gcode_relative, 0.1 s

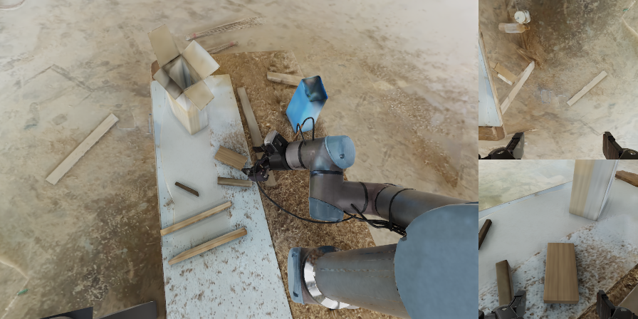R 389 -180 73, 39 51 -77, 80 -60 0, 79. L 378 432 433, 47 -1 -88, 0 100 -1, 88. Camera 73 -13 773, 41 -17 -89, -21 -97 9

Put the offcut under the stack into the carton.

T1 G91 G1 X5.9 Y6.9 Z-11.2 A0.0 B0.0 C0.0 S79.2
